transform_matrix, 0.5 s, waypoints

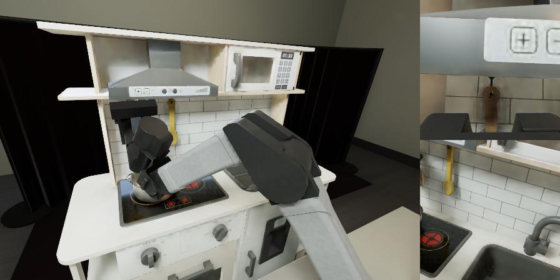R 559 268 174, 91 0 40, -1 -100 4, 13. Camera -28 305 354, 83 -40 -38, -42 -91 5
matrix: -0.403 -0.013 0.915 0.559 0.040 -0.999 0.003 0.268 0.914 0.038 0.403 0.174; gripper: 0.013

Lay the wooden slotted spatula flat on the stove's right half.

matrix: -0.433 -0.010 0.901 0.525 0.027 -1.000 0.002 0.265 0.901 0.025 0.434 0.178; gripper: 0.000
